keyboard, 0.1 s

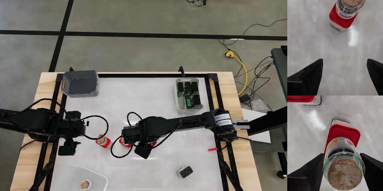R 43 810 124, 1 100 0, 49 -1 87, 41. L -275 771 133, 22 97 -2, 0 -3 -100, 53. Camera 931, 1 92 40, 100 -2 0

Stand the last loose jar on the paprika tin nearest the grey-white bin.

R> f2 x11
